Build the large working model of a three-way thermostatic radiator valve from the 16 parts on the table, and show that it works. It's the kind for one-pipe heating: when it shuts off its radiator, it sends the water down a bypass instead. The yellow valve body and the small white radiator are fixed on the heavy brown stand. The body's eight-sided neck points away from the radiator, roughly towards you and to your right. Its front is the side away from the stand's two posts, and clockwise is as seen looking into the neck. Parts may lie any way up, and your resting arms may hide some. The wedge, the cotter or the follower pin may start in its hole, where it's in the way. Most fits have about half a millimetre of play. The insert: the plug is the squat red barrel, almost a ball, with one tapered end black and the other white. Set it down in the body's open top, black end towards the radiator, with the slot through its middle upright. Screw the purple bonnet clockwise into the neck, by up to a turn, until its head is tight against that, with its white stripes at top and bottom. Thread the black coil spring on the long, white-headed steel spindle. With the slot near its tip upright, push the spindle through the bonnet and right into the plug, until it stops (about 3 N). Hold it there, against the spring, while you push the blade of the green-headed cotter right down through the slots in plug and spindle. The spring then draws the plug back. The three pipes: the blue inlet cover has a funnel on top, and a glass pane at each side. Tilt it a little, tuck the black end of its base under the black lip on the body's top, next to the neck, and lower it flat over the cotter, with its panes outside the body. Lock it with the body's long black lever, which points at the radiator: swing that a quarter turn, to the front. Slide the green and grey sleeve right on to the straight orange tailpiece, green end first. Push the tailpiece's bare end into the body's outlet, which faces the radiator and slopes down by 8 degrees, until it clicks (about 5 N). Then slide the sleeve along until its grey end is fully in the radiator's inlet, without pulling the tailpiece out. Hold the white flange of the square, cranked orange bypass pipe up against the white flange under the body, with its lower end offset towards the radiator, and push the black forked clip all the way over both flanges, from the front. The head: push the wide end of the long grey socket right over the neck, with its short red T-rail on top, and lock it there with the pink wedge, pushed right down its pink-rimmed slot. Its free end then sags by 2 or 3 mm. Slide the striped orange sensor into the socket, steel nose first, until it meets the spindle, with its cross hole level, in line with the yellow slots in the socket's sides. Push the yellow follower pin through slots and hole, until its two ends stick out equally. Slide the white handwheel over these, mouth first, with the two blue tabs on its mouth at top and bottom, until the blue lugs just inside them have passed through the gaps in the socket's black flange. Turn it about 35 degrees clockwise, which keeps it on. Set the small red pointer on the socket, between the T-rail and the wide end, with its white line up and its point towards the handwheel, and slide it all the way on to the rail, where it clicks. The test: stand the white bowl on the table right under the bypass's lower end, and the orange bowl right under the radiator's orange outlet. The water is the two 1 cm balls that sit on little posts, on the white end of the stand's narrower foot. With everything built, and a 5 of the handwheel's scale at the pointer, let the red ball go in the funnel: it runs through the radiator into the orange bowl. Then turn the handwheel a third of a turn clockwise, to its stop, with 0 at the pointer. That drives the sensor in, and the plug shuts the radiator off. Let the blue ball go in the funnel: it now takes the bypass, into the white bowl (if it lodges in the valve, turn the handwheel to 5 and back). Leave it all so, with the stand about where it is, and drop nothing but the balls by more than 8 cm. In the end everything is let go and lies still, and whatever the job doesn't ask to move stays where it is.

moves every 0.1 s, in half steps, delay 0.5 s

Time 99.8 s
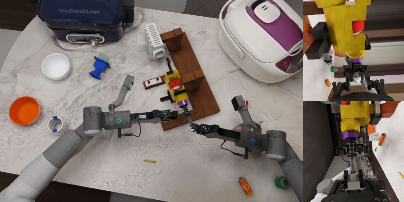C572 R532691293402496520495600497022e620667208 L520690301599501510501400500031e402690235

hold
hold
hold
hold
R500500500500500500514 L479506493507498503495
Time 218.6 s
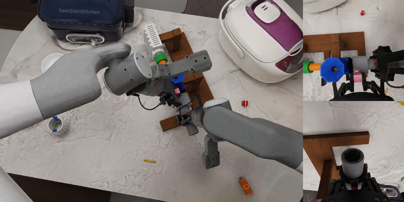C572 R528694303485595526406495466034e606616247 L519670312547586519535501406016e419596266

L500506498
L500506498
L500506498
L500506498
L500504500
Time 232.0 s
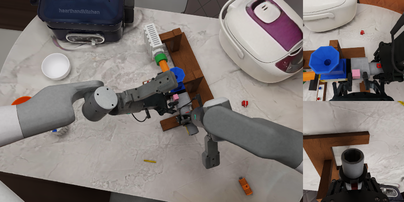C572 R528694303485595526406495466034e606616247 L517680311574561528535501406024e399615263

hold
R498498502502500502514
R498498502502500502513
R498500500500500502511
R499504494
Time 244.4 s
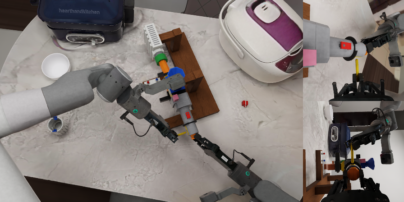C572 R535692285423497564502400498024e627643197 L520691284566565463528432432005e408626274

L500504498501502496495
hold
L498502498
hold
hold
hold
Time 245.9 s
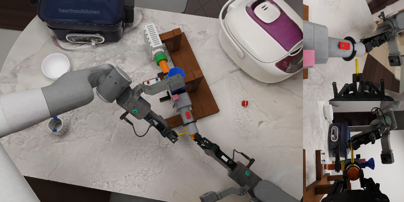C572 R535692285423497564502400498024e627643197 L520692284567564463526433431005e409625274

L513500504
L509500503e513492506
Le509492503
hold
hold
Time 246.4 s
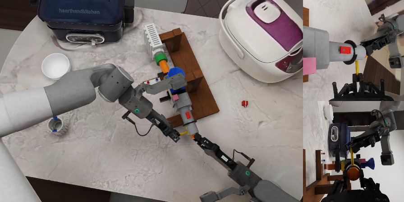C572 R535692285423497564502400498024e627643197 L522692285568564463526432431005e410625275

hold
L506500501
L513500504
L513500504
L513500504
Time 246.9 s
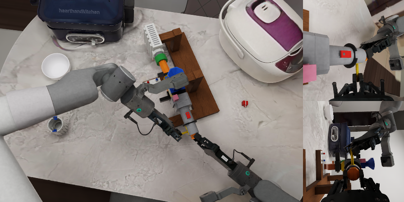C572 R535692285423497564502400498024e627643197 L523692285568563463526432431005e411624276

L513500504
L515500504
L511500502
L506500501
hold
hold
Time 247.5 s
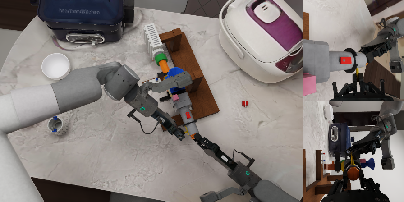C572 R535692285423497564502400498024e627643197 L525692286568564463526433431005e414624277

hold
L500500500500500500514
L500500500500500500507
L500500500500500500505
hold
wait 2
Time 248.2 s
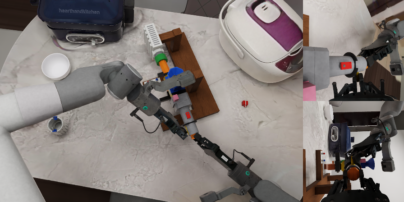C572 R535692285423497564502400498024e627643197 L527692286568564463526433431006e415624278

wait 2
L491500495
L481500493
L474500492
L473498494
L486502490500500500487
L498508488500500500487
L504512485500500500494
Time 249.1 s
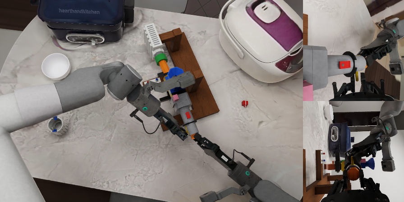C572 R535692285423497564502400498024e627643197 L525692285568564463525432431013e414624277

L503512483
L502508488
L499504496
L502502502
L509502505
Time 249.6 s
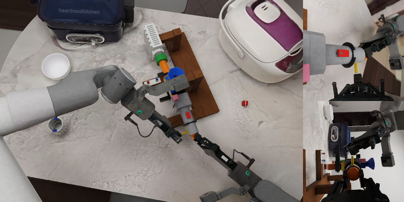C572 R535692285423497564502400498024e627643197 L523692283568564463525433430000e411624275

L513500506
L513500506
L509500503
L509500503
L511500504
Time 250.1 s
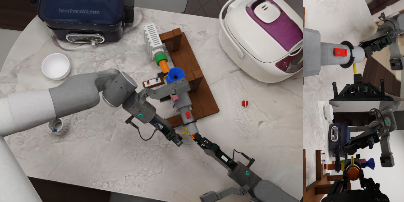C572 R535692285423497564502400498024e627643197 L524694282568564463526433431000e412625276

L509500505
hold
hold
hold
hold
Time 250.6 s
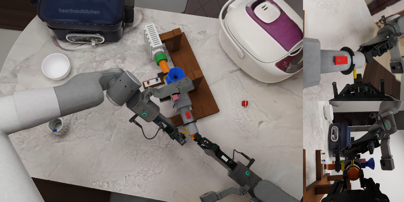C572 R535692285423497564502400498024e627643197 L526694282568564463526433431000e414625277

L502500502
L503498504
L505498503
L505498503
L502498502
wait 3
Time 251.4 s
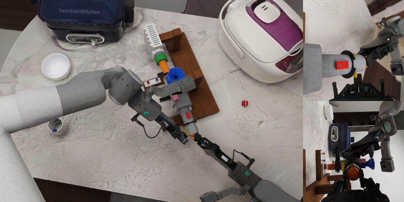C572 R535692285423497564502400498024e627643197 L528694284568564463526433431000e415625278

R500500500500502500514
R500500500500502500512
R500500500498500500510
hold
hold
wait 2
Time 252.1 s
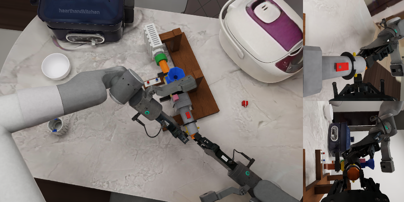C572 R535692286424497564502400497028e627643197 L528693284568564463526433431000e415625278

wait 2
R505500495 L479500493
R511500490 L457500485
R519502483 L418508493510496500500
R526504473 L389516500520492499500
R525506478 L378518510526490498540e383528404
R518506485 L378520512528490497540e393536392
R507504491 L383520513530488497540
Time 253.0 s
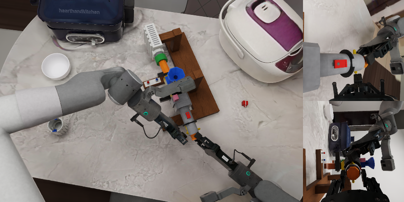C572 R536692285424497565502400498034e627641196 L524693282568564463525432431000e410626274

R503506495 L383522515533486501540
R499504496 L383520515535486502530
R500504498 L381518515535486502518
R500504498 L381518514531488501506
R500504498 L383518513527490502500
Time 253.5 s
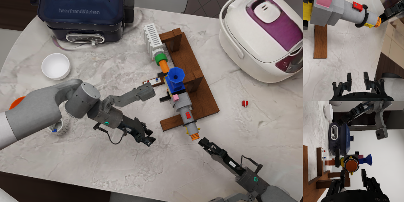C572 R540692281424497564502400498034e627638193 L494699285570570484530451418039e388630252

L381516514525490504500
L379512516523490502500
L377510516519490503500e507492422
L377514514517492503500e506480440
L374522509511494506500
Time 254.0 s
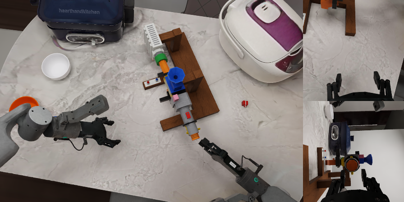C572 R541692281424497564502400498034e627638193 L467704289568573510538476411069e375638222

L372522509509492505500
L376524512509494503500
L378530512506496501500
L406534507e495484521
L434534505e494482527
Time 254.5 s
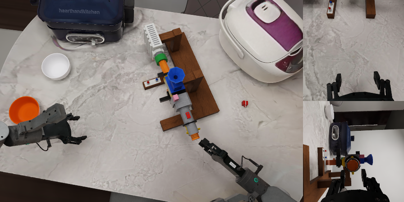C572 R541692281424497564502400498034e627638193 L437707293565571527543495410069e376640202

L467522499
L488510498
hold
hold
hold
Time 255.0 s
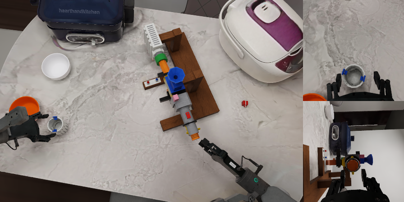C572 R541692281424497564502400498034e627638193 L408713296563570533546501411069e376639201

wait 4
L509524505
L515542508
L513536504
L509530503
L509530505
L511528502
L509522503
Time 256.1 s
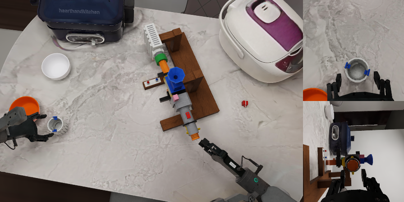C572 R541692281424497564502400498034e627638193 L408719297563570533546501411069e375638204

L507518503
L502512502
L502510502500498500493
L504510501500498500493
L506510501500500500495
